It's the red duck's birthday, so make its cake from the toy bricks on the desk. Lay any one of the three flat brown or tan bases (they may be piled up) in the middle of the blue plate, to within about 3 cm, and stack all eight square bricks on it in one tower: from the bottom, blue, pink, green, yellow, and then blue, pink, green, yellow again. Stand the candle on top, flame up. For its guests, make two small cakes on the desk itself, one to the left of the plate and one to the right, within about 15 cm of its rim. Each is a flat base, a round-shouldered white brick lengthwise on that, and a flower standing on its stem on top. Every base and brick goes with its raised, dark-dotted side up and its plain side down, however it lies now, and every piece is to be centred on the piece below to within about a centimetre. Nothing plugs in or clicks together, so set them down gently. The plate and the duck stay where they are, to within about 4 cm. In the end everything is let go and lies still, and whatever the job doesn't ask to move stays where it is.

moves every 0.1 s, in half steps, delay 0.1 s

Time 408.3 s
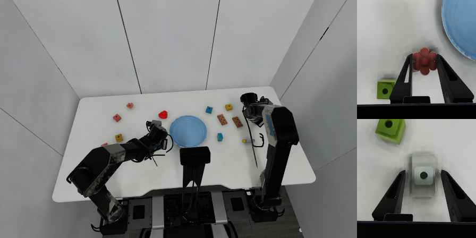C556 R605715398553577537557500418054 L472706361511576564599500483036

R500506500498500500464 L500500502500500500516
R500502500500500500477 L500500502500500500511
R500502500500500500488
R500502500500500500488
R500502500500500500488
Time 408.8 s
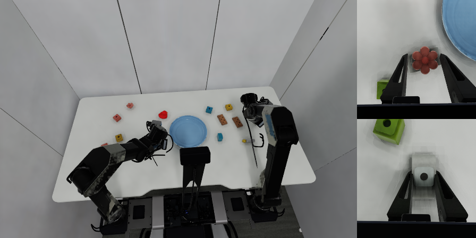C556 R605716399553577537557500418031 L472706361511576564599500483051

hold
R500486500 L499490494
R500470500500498500490 L497478488
R494466501500484500490 L497462488502498501500
R486466503502472500490 L498450492508494500500
R479472499504466501490 L488452509512486499500
R474478496504464501490 L477460524516482500500
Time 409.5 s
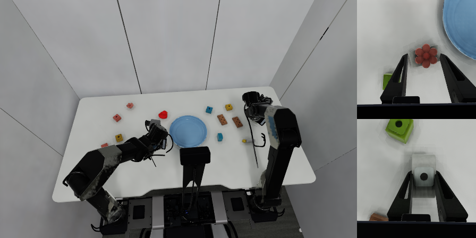C556 R603711399547577542569498427031 L471700360506575565599503487051

R470480495502464501490 L464472539517478502500
R466482496502464501490 L457482551517474502500
R466484496504464501490 L452492559519474502505
R464486494502464500490 L453504561517474502505
R476490495502478500490 L466508537509484502500
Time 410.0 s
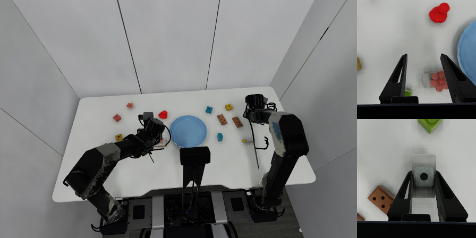C556 R596708398530578556589499454031 L462694371492563577600504507054

R475490498502478501490 L466512539507486502500
R467490498502470500490 L459510551511480504500
R473488498502478500490 L463510542509482504500
R472490496502478501490 L465516543507484504500
R466492496502470501490 L457514553513482503500
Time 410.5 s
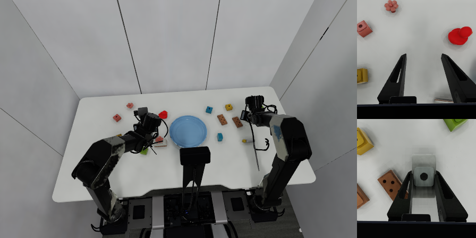C556 R589707398517578561596499474031 L454696381480556580598505522055

R472492496502476501490 L461514544511484502500
R470490497502476500490 L461520544507482504505
R464490496502470500490 L457520553511480504505
R468492497502476501490 L462518546509484502500
R468492497502476501490 L462522546507484504500
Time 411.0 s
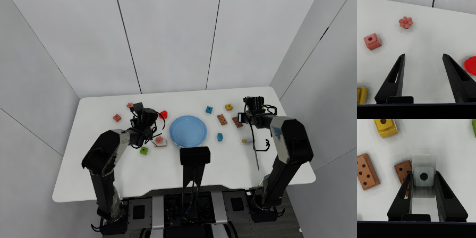C556 R582706397502578563600500497031 L445699393467547581593503536059

R460492495502470500490 L458518555511482504500
R468492495502476500490 L464516546511484502500
R466494496502476501490 L466522539507486502500
R462494495502474501490 L470516538507486502500
R466494496502478500490 L471512536507488502500
